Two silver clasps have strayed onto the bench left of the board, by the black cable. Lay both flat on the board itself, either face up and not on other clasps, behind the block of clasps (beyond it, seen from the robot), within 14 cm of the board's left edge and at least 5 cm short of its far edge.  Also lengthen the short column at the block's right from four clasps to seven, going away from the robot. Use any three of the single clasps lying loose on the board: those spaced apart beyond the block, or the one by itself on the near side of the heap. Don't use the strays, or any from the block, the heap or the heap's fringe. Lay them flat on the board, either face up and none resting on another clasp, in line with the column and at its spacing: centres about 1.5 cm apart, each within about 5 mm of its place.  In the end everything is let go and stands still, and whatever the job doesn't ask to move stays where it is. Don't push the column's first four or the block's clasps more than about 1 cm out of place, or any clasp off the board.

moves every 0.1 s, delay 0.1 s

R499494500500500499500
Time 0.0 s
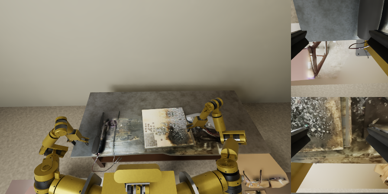C548 R607780398498600503600502502090e641729360 L371781369501600500600499499092e334734342

R497489500500500498500
R480485503502497499500
R465483505503495501500e485483514
R449484508505493502500e478483517
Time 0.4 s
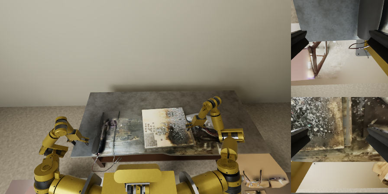C548 R600775399500600505600500505090e635726363 L371781369501600500600499499092e334734342

R443485510506491500500
R436489508507489501500
R433490508507489502500e464490514
R434493507507488502500e468489511
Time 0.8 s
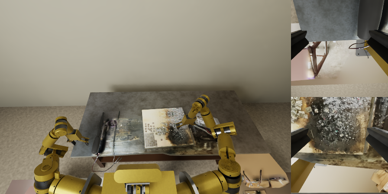C548 R577771402498599515599500517090e623722369 L371781369501600500600499499092e334734342

R437492508508488502500
R437494507507488503500
R436496506507488503500
R437498506506490503500
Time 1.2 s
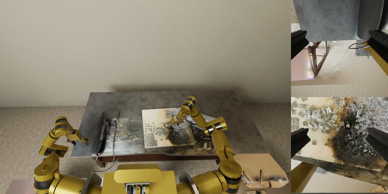C548 R555769406493597524595500531090e611720371 L371781369501600500600499499092e334734342

R439500505505490503500
R447502504504492502500e470497500
R454504503503494502500
R466508503502496501500
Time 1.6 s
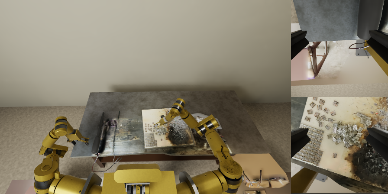C548 R530769409486594531590500543090e597720371 L371781369501600500600499499092e334734342

R476513502
R486512501
R493510499
R497505499
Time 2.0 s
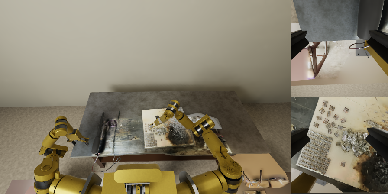C548 R524773410485594531589499545090e593720370 L371781369501600500600499499092e334734342

R498502499
R498500499
R498500498
R498500498
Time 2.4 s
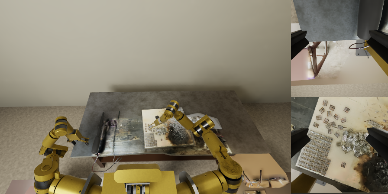C548 R524774410485594531589499545090e593721370 L371781369501600500600499499092e334734342

R498500499
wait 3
R500503503501497501460
R500506507501494501460
R502512515502486501460
R501515522503479502461
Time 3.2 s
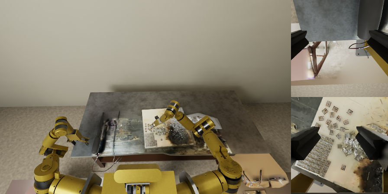C548 R521776413479593531582500557045e597723370 L371781369501600500600499499092e334734342

R505519527503472502477
R505521529503466503490
R507523529502466505500
R506523527501468505500
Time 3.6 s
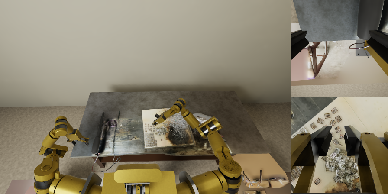C548 R520783423463590522550499587022e606724370 L371781369501600500600499499092e334734342

R503523523500474504500
R498522518500478504500
R492521510500487503500
R490521504499495502500
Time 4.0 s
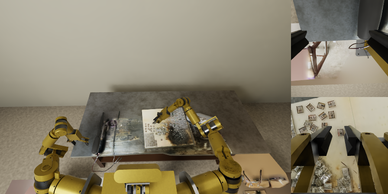C548 R521794432453588507513499599022e605723370 L371781369501600500600499499092e334734342

R492516500
R495510499
R497504500
hold
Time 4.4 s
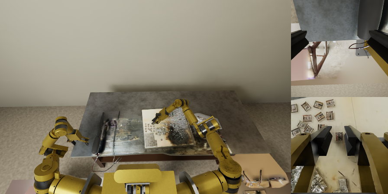C548 R519798432452587505510500600022e601723370 L371781369501600500600499499092e334734342

hold
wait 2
R498501502
R496502504
R496502503
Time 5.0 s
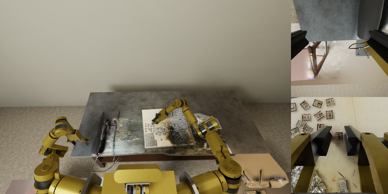C548 R518799433452588505510500600022e600723370 L371781369501600500600499499092e334734342

R496502502
R498501501
R499500500
hold
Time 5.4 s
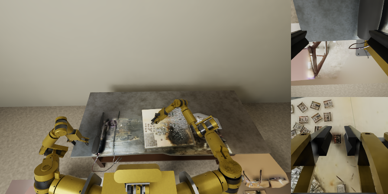C548 R517800433452587505510500600022e598722370 L371781369501600500600499499092e334734342

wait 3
R500502500
R499502499500498500500
R499502499
hold
hold
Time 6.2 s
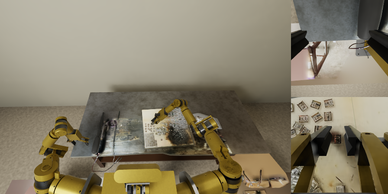C548 R517800433452588504508500600022e598722371 L371781369501600500600499499092e334734342

hold
hold
hold
R500501500
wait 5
R500500500500499500500
hold
hold
hold
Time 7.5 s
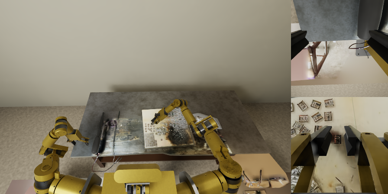C548 R517801433452587504507500600022e597722371 L371781369501600500600499499092e334734342

hold
hold
R500500500500499500478
R500500500500499500478
R500500500500500500487
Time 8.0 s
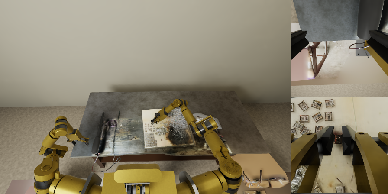C548 R517800433452587503507500600012e597722371 L371781369501600500600499499092e334734342

R500501499500500500489
R500501500500500500489
R500500500500500500489
R500496500
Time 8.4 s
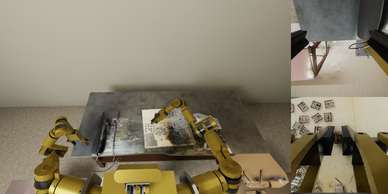C548 R517800433452587503507500600012e597721371 L371781369501600500600499499092e334734342

R500494500
R500490500
R500487500
R500488501
R500490501
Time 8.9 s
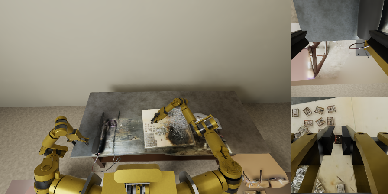C548 R516796433452587503507500600012e597720371 L371781369501600500600499499092e334734342

R500495500
hold
hold
hold
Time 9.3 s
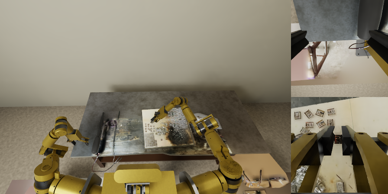C548 R516794433451587504507500600012e598719371 L371781369501600500600499499092e334734342

R500495498
R501490496500499501490
R504487483500497504490
R508487470500497506490
R514496457501495509490
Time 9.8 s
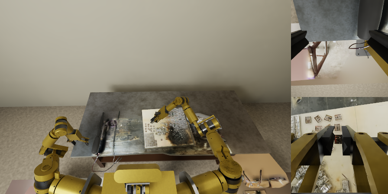C548 R516788426446584502504500600012e606725369 L371781369501600500600499499092e334734342

R516501449501493512490
R519510447500493512490
R517512448499494511490
R513515453498495509490
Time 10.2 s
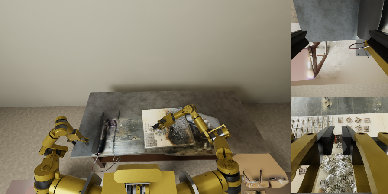C548 R520787407433574497494499600012e624737360 L371781369501600500600499499092e334734342

R510517460499496507490
R505519471499498504490
R502521480499499502490
R498515489
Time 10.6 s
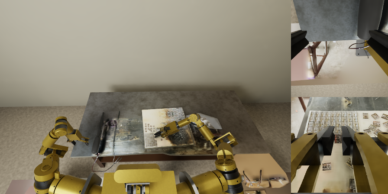C548 R523793393427567492489499599012e635745350 L371781369501600500600499499092e334734342

R498511494
R498505497
R499501499
hold
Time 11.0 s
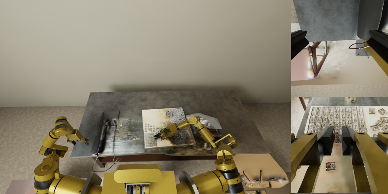C548 R523797392426567492489500599012e636747348 L371781369501600500600499499092e334734342

hold
R499503498
R498505497
R498505497
R498504498
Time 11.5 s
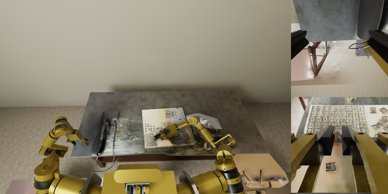C548 R522798391426567492489500599012e636748347 L371781369501600500600499499092e334734342

R499503498
hold
hold
hold
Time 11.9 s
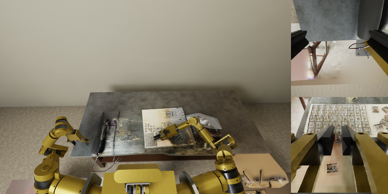C548 R522799391426567492489500599012e635748347 L371781369501600500600499499092e334734342

hold
hold
R500500500500500500514
R500500500500500500509
R500500500500500500507
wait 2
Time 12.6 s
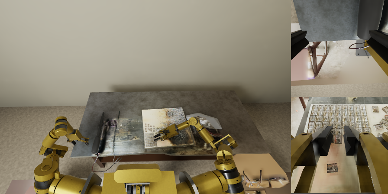C548 R522799391426567492489500599020e635748347 L371781369501600500600499499092e334734342

hold
R500493500
R500486500
R501481512500508497500
R502478522500517493500
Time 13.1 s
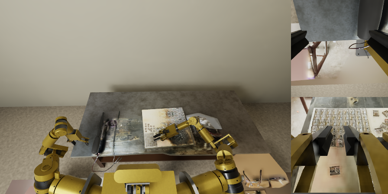C548 R521795391427568494494502600020e635747349 L371781369501600500600499499092e334734342

R503482533501526490505
R503487542500533488505
R501492543498534488500
R496494542497533489500
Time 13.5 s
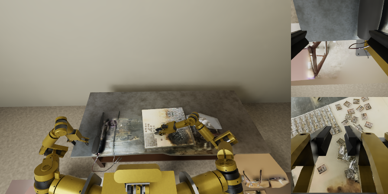C548 R525791408446581524542501591023e629742354 L371781369501600500600499499092e334734342

R493499537496527491500
R490502531496521494500
R489511521497513497500
R488517512499506499500
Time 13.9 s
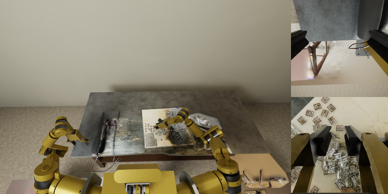C548 R523793422464587535569500572023e613740361 L371781369501600500600499499092e334734342

R493516506499503499500
R495511502
R497504500
hold
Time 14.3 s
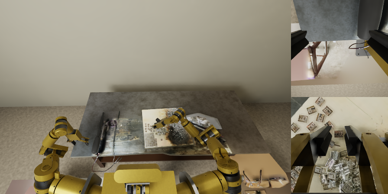C548 R522798424466587535571500570023e608741361 L371781369501600500600499499092e334734342

hold
hold
R500504502
R499507503
R499507502
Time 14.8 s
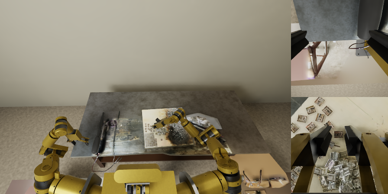C548 R522799424466587535571500570023e608741360 L371781369501600500600499499092e334734342

R499505501
R499503500
hold
hold
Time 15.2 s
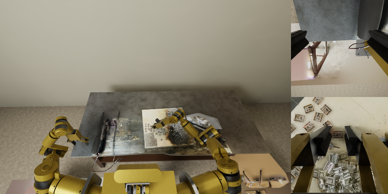C548 R521800425466587535571500570023e608742360 L371781369501600500600499499092e334734342

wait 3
R500501500
R499501501
R500501501
hold
hold
